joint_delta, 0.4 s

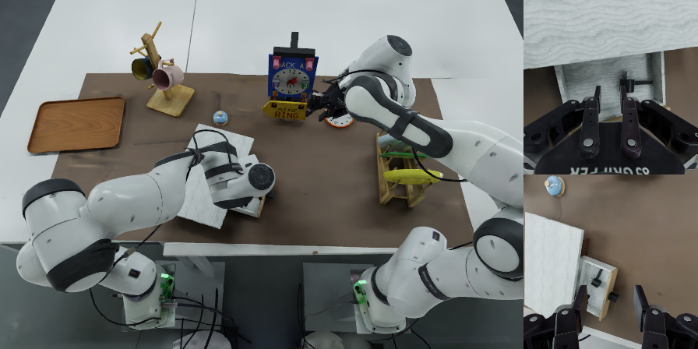R joints 60 -23 -35 -124 9 122 27, 459 -156 305, 8 44 -89, -4 -90 -44, 46. L joints -25 -10 -41 -142 20 137 -140, 300 54 79, 31 14 -94, 88 -41 23, 28. Camera -168 -4 1145, 44 1 -90, 2 -100 0

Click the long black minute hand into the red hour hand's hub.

R481381483379620587561499 L515510487500529511492499
